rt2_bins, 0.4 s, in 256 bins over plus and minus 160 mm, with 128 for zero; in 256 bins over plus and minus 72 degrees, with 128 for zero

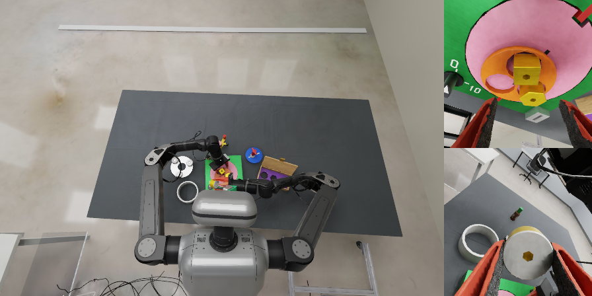R 271 43 273, 12 97 -21, 81 3 58, 41. L 383 16 117, -27 -21 -94, 62 -78 0, 59. Camera 78 5 1225, 37 1 -93, 3 -100 0

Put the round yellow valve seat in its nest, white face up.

0 142 120 114 122 136 120 165 128 128 128 128 128 128 99
